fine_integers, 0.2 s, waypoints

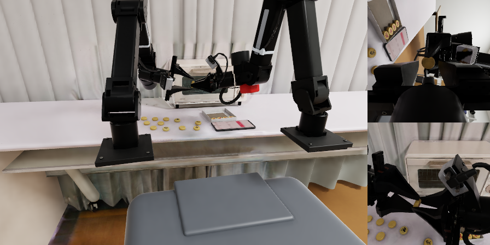R 310 16 159, 30 94 -18, -95 31 2, 25. L 315 30 163, -30 -93 -20, -3 -20 98, 39. Camera -470 174 352, 91 -14 -40, -15 -99 0
31019,1573,15924,-10715,15075,9230,2467,31488,3009,16325,17590,-2538,-2494,3882

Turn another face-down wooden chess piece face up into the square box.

30870,1583,15924,-10760,15048,9321,2090,31430,3119,16175,17607,-2561,-2574,3964
